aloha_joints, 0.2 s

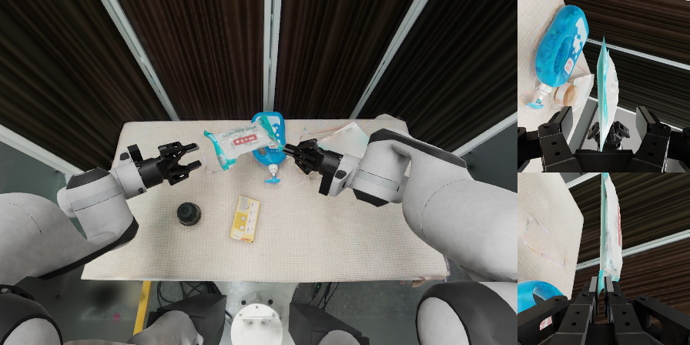R joints -10 17 11 -133 103 114 94, 564 -45 208, 37 91 -20, 38 5 92, 6. L joints -1 1 23 -149 -96 110 -2, 501 229 235, 58 -77 -25, 36 -3 93, 60. Camera 205 12 908, 37 4 -93, 10 -99 0
[-0.023, 0.013, 0.402, -2.596, -1.670, 1.918, -0.038, 0.71, -0.177, 0.293, 0.196, -2.320, 1.793, 1.995, 1.646, 0.07]

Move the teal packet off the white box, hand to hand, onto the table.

[-0.026, -0.022, 0.398, -2.638, -1.729, 1.922, -0.064, 0.71, -0.178, 0.296, 0.193, -2.310, 1.794, 1.981, 1.642, 0.00]
